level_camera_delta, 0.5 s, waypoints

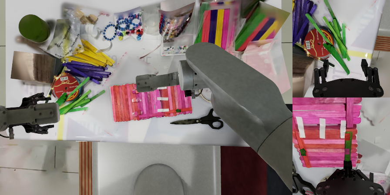R 89 694 44, 0 100 0, -10 0 100, 0. L -300 611 -45, 26 96 2, 11 -1 -99, 68. Camera 706, -4 100 0, 100 4 0

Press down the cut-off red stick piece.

R499481504500500500500 L500500500500500500501
